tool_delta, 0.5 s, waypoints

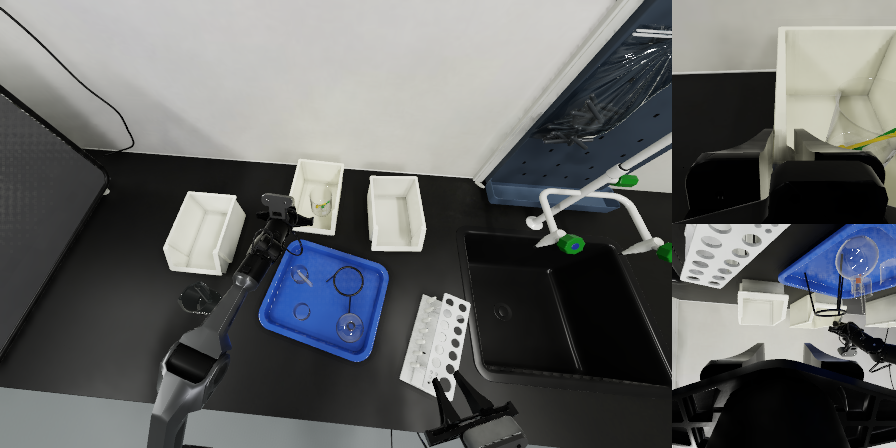R 221 557 -59, -23 42 88, -97 0 -25, 39. L -139 662 401, 12 43 89, 99 0 -13, 14. Camera 776, 1 89 45, 100 -1 0

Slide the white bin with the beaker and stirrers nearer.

R499500499501500500501 L491449470523502484486
